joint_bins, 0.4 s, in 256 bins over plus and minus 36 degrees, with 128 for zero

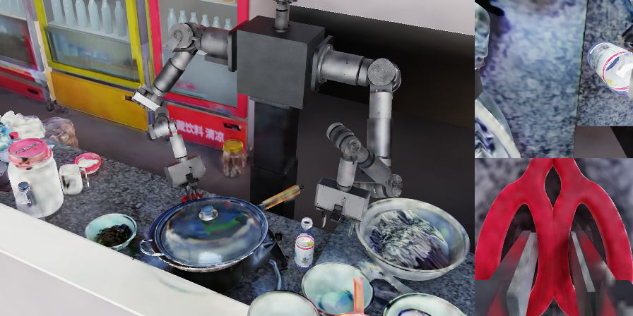R joints 110 -59 -122 -106 48 82 -25, 305 -216 30, 19 38 -91, 89 -46 0, 17. L joints -124 -76 113 -114 -36 135 -41, 459 417 257, 2 -2 -100, 1 -100 2, 80. Camera 1718 737 1381, -73 -39 -56, -47 88 0

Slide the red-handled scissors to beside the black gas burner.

132 120 121 129 126 130 123 0 128 128 128 128 128 128 128 255
